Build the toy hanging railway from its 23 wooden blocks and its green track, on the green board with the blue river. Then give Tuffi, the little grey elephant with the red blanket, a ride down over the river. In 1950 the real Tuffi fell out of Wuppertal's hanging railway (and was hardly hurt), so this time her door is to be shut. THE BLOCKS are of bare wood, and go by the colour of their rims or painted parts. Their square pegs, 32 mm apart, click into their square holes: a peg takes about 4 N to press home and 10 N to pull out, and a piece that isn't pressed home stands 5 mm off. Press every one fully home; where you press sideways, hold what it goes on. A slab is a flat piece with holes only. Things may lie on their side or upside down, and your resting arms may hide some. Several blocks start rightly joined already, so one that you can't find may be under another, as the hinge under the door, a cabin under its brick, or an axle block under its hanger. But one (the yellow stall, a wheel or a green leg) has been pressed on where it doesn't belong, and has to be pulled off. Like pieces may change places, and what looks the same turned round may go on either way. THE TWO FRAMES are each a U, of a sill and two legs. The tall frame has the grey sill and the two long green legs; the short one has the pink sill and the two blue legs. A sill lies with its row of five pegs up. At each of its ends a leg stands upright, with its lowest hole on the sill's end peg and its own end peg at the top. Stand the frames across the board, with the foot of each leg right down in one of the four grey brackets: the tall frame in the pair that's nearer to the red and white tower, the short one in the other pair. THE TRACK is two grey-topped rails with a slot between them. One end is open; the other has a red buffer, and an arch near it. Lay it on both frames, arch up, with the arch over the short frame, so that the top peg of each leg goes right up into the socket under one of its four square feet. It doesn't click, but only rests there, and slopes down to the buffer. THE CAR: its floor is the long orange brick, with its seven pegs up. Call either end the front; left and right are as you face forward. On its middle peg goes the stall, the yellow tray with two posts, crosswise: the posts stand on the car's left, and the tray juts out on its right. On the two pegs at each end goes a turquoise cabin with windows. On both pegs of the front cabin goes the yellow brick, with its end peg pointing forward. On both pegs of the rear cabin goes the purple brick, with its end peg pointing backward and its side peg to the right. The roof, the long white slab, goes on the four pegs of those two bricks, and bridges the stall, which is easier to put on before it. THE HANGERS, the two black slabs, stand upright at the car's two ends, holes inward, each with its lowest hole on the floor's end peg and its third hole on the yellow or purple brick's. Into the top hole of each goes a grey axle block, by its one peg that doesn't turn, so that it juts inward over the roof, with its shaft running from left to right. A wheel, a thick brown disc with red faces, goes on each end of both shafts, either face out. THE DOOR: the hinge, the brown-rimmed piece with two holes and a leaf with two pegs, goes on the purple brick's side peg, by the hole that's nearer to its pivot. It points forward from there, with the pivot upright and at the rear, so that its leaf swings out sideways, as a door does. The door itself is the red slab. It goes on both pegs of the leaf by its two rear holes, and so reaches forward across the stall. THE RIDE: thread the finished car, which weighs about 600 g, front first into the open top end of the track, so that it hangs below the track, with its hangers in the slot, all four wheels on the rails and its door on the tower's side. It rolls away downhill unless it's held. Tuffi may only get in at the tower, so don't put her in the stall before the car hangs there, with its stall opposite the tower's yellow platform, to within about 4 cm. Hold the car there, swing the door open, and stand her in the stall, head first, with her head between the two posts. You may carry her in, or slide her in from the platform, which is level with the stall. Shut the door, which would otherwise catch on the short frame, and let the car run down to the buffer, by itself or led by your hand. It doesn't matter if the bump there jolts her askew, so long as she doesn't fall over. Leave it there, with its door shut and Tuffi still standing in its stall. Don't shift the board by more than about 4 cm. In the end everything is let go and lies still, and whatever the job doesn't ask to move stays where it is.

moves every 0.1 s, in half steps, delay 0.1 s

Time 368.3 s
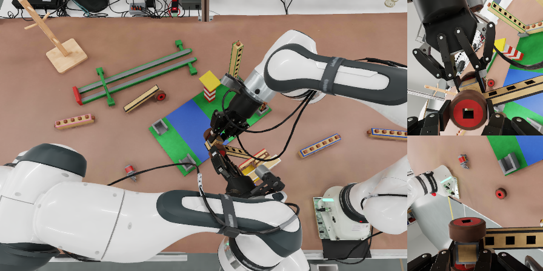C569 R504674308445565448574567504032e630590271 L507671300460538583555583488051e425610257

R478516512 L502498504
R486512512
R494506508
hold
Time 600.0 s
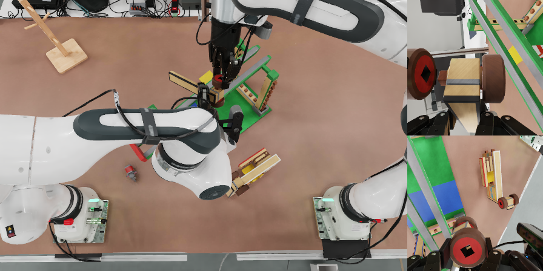C569 R509653346495591459542464416052e610601306 L495665350489537592496593462032e393592271

R498500508 L494498496
R498498504 L494496498
R498496502 L494496498
R498496502 L494496498
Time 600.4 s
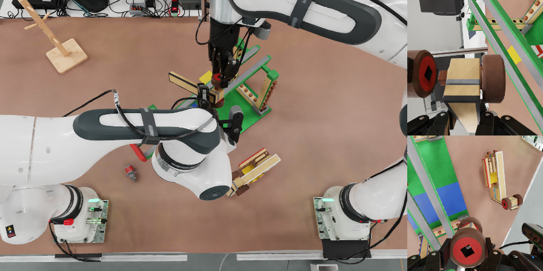C569 R509653347496592461540466415052e610601306 L495665350489538592496592462032e393592271

L494498498
L496500498
L496502500
L496504500
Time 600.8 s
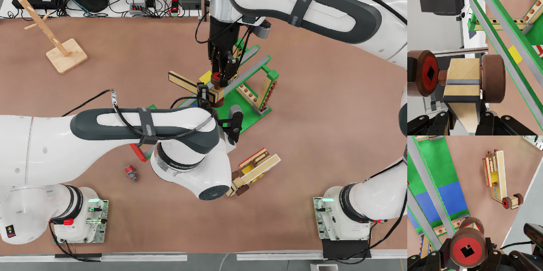C569 R508653348495592461540466415052e609602306 L494664349489538592497592462032e392592271

L498504500
R504500498
R504500498
R504500498
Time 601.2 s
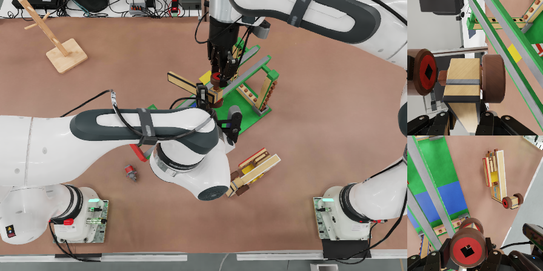C569 R508653348495592461540466415052e609602306 L494664349489538592496592462032e392592271

R504500498
R500502496
R496502494
R492504492500502500490
R490506492
R490508492
R492512494
R494512496
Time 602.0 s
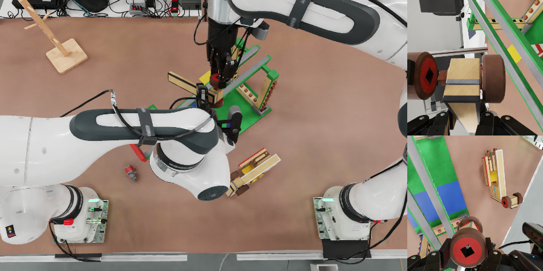C569 R508653346495592461540466415052e609602306 L494664349489538592496592462032e392592271

R494512498
R496512498
R496512498
R496510498
R496510498
R496508498
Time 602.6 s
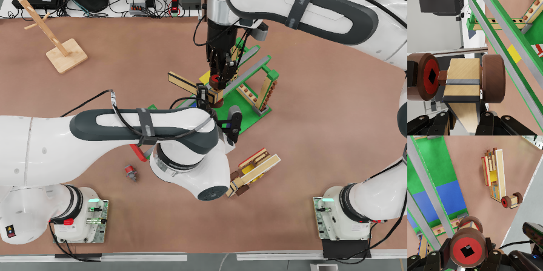C569 R507654346496592461540465415052e609602307 L494664349489538592496592462032e392592271

R498506498
hold
R502498496
R502494496
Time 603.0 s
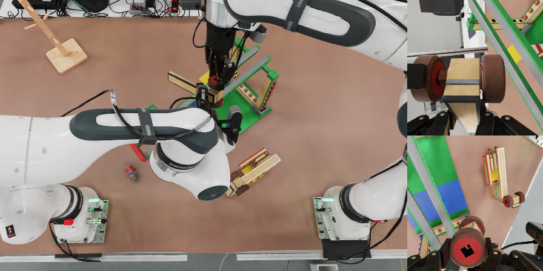C569 R506655346495592461540466415052e609602306 L494664349489538592496592461032e392592271

R504494496
R504494498
R504494498
R504496498
R504498498
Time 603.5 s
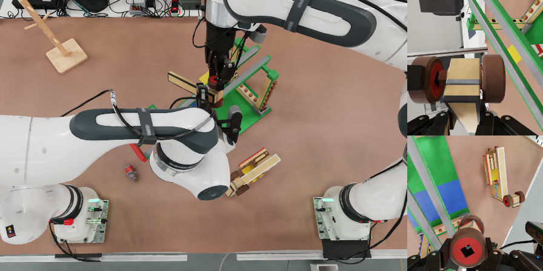C569 R506655346495592461540466415052e609602306 L494664349489538592496592461032e392592271

hold
hold
hold
hold
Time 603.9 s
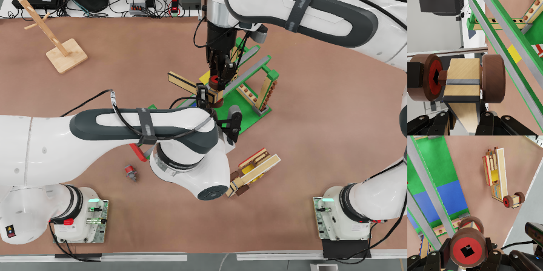C569 R507655346495592461539466414052e609601306 L494664349489538592496592461032e392592271

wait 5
R498500502
R498502502
hold
R498504502
R498504500
R500506500
R500506500
R500506500
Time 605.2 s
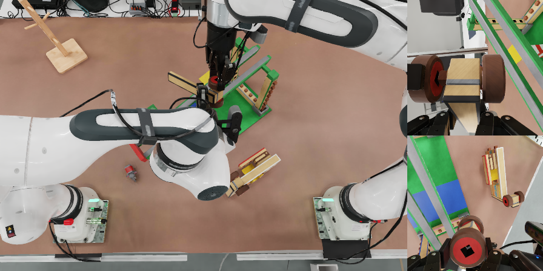C569 R507655346495592461539466414052e609601306 L494664349489538592496592462032e392592271

R500506498
R500506498
R500504498
R500506496
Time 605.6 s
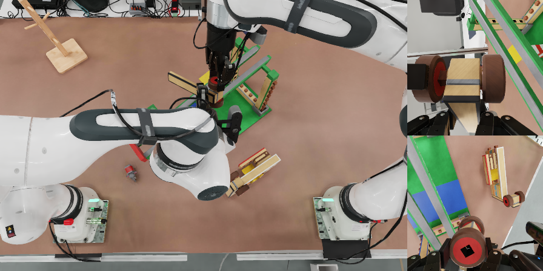C569 R507656346495592461539466414052e609601306 L494664349489538592496592462032e392592271

R500506496
R500508496
R500508494
R500506496
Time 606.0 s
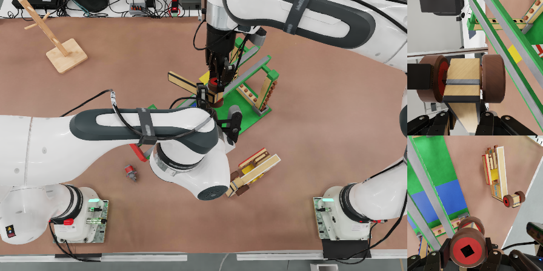C569 R506657346495592461539466415052e609601306 L494664349489538592496592462032e392592271

R500504496
R502502496
R500502496
R500502496
R500502498
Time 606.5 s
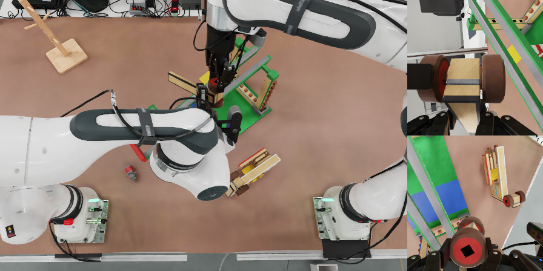C569 R506657345495592461539466414052e610601305 L494664349489538592496592462032e392592271

hold
hold
hold
hold
